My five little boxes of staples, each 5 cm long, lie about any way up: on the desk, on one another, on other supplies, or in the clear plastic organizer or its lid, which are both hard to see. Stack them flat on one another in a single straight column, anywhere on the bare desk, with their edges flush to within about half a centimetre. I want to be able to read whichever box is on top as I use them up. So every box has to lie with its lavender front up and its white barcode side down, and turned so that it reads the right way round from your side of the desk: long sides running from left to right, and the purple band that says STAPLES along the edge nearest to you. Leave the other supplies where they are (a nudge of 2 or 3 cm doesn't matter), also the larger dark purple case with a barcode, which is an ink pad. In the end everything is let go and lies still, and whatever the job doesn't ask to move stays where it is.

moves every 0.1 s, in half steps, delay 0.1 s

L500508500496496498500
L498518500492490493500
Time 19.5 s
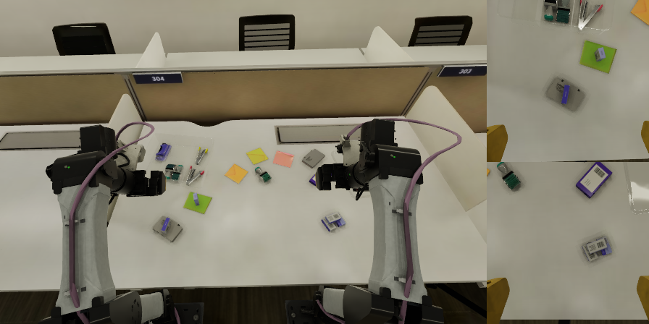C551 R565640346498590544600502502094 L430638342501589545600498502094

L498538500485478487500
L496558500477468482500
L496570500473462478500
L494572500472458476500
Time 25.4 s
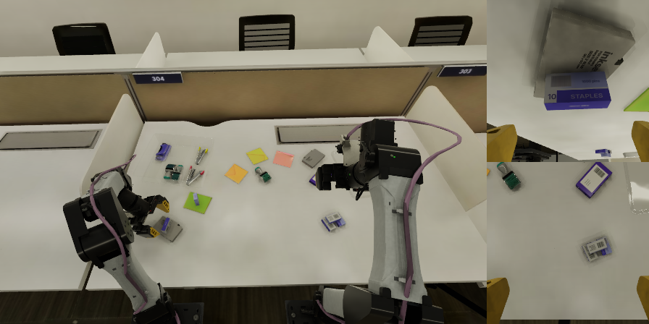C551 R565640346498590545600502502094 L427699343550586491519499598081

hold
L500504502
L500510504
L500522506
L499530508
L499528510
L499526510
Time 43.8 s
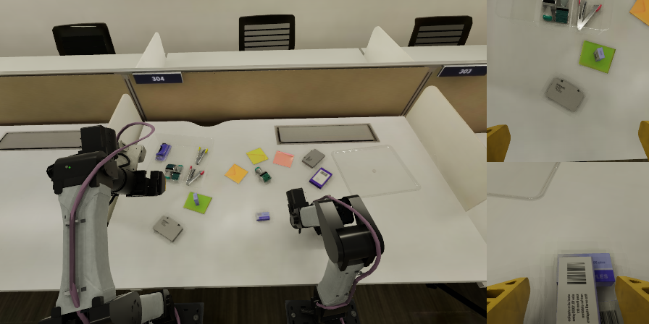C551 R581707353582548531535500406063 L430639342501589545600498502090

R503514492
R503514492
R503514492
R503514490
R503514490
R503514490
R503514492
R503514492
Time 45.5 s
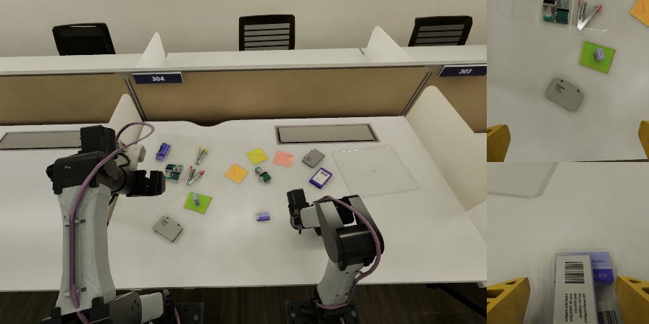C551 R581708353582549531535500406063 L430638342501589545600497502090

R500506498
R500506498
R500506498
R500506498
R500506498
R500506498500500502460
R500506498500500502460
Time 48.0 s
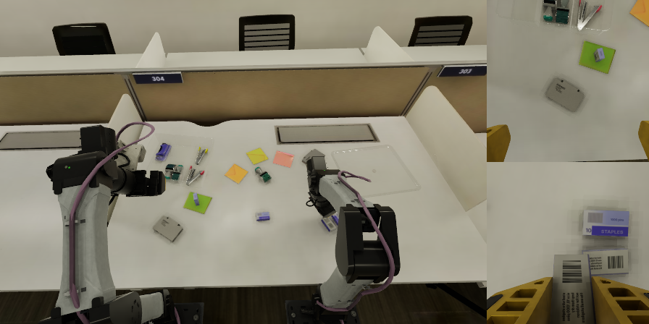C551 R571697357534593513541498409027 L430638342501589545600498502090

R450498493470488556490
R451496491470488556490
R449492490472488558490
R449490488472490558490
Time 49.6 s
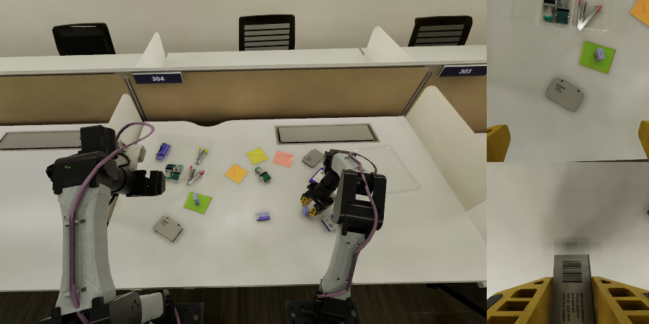C551 R557706358462589476552499415027 L430638342501589545600498502090

R490508497497500508490
R490504497497502508490
R490500495497502508490
R490498493495502508490
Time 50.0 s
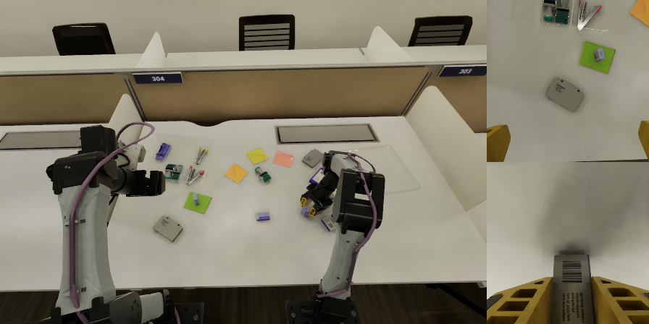C551 R557708358461589476553500415027 L430638342501589545600498502090

R491498491495502508490
R489496489495502508490
R489496489495500508490
R489496489493500508490
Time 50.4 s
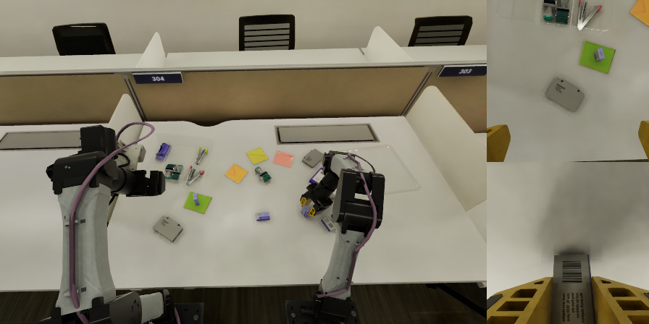C551 R557708359461589476553500415027 L430638342501589545600498502090

R489496489493500508490
R489496489493502508490
R489494489493502508490
R489494489493502508490
R489494489493500508490
R489494489493502508490
R489496489493502508490
R489496489493502508490
R489496489493502508490
R489494489493500508490
R489496489493500508490
R491496489493500508490
R491494489494500506490
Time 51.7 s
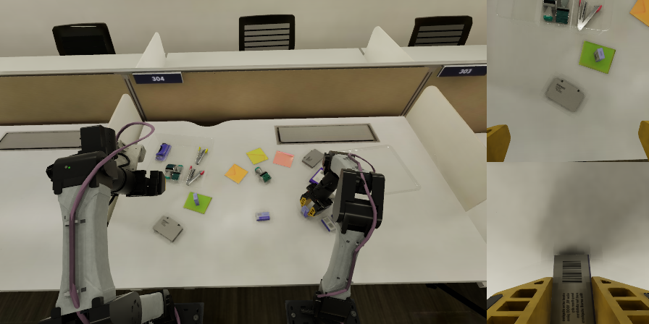C551 R556708359461589476552501415027 L430638342501589545600498502090

R493494489494500506490
R493496489494500506532
R493494489494500506532
R493494489494500506527
R493494491496500506500
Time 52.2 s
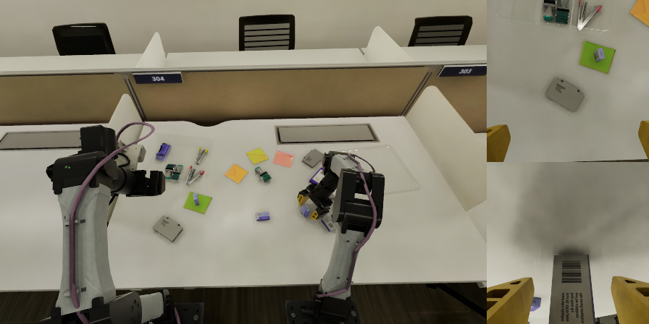C551 R556708359461589476552500415057 L430638342501589545600498502090

R493492491496500506500
R493492491496500506500
R493494491496502506500
R493476489498502498500
R493458489503502492500
R493426489511502479500
R496396494520502465500
R496394498527500458500
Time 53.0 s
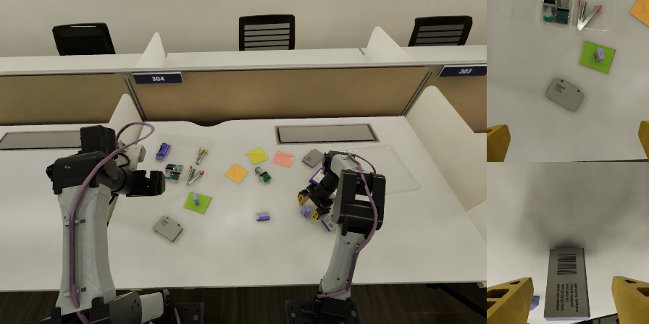C551 R556705358464591478552500415058 L430638342501589545600498502090

R500412496527502454500
R505452490523506451500
R511480493525508450500
R512490503530508448500
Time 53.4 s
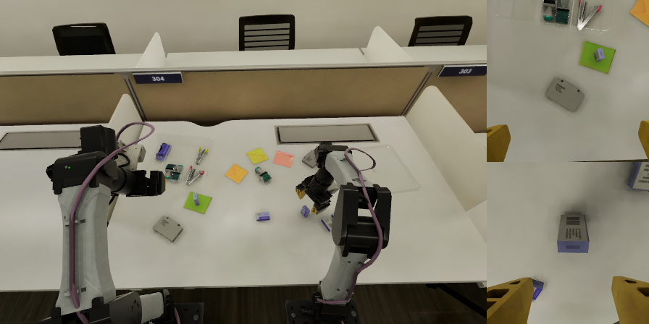C551 R554693357484598491554501416058 L430638342501589545600498502090

R515486513536508448500
R517480521540508447500
R516478523542508447500
R516476523542508447500
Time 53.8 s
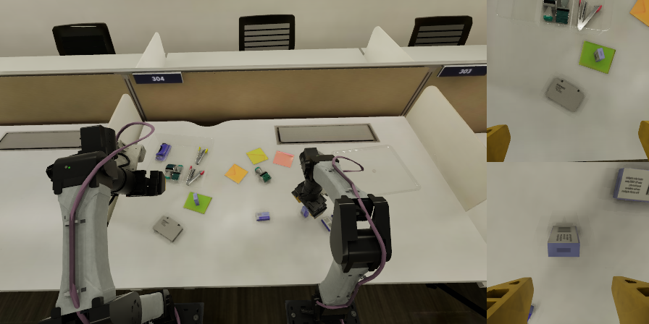C551 R553695355508600502555497416058 L430638342501589545600498502090

R518474523544508447500
R518476523544508447500
R518476523546508447500
R518480523546508447500
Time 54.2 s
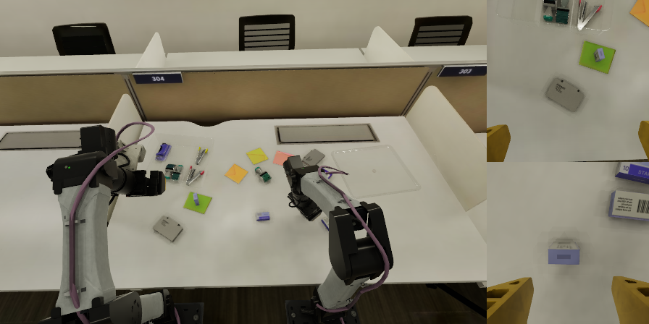C551 R553696355531594515555495417058 L430638342501589545600498502090

R518484523548508449500
R516490525550508449500
R514494525552508449500
R512500527550508449500
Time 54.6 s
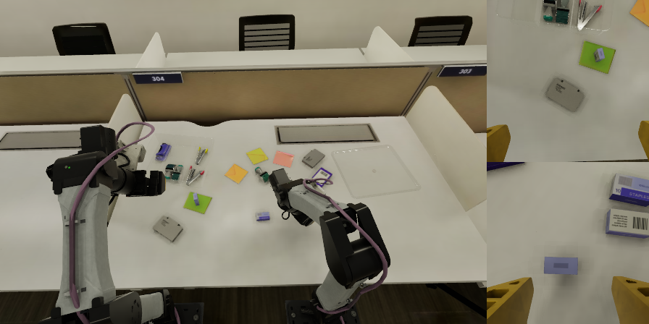C551 R554699355552581529555494417058 L430638342501589545600498502090

R510506525548508449500
R510496523539508461500
R509492521536506470500
R509488521534506478500
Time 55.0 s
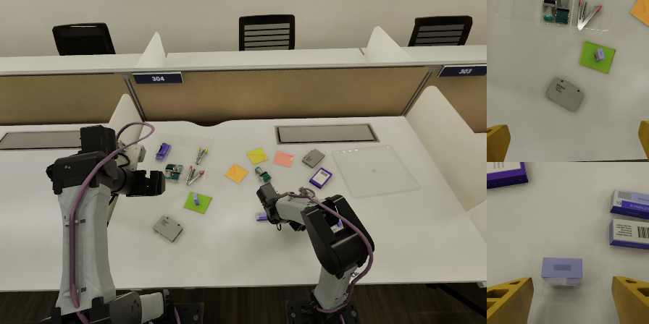C551 R554704356567563538554494416058 L430638342501589545600498502090

R505494514527504480500
R503494510521502483500
R501492510517502489500
R501494510515502491500
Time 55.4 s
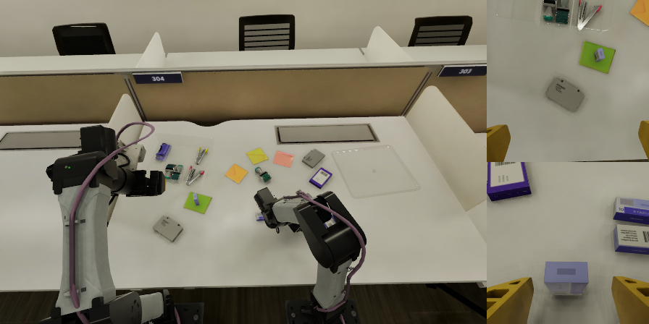C551 R555705357572555542553497415058 L430638342501589545600498502090

R501498508513502493500
R502498506511502493500
R502496504510502495500
R502494504510502495500
